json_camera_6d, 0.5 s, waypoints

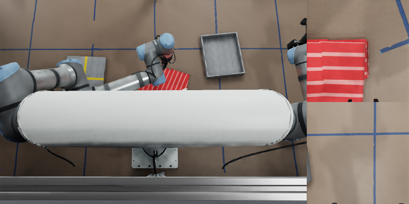R 768 -269 1454, -1 30 95, 100 2 0, 89. L 73 -229 1645, 2 25 97, 35 -91 23, 35. Camera 1602, -1 -24 -97
{"right": {"position": [0.768, -0.269, 1.454], "rotation": [0.015, -0.953, 0.303, 1.000, 0.017, 0.003], "gripper": 0.089}, "left": {"position": [0.073, -0.229, 1.645], "rotation": [-0.936, -0.337, 0.101, 0.351, -0.909, 0.226], "gripper": 0.035}}

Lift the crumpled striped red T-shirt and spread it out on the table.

{"right": {"position": [0.768, -0.269, 1.454], "rotation": [0.015, -0.953, 0.303, 1.000, 0.017, 0.003], "gripper": 0.089}, "left": {"position": [0.074, -0.214, 1.685], "rotation": [-0.937, -0.334, 0.101, 0.349, -0.909, 0.227], "gripper": 0.036}}
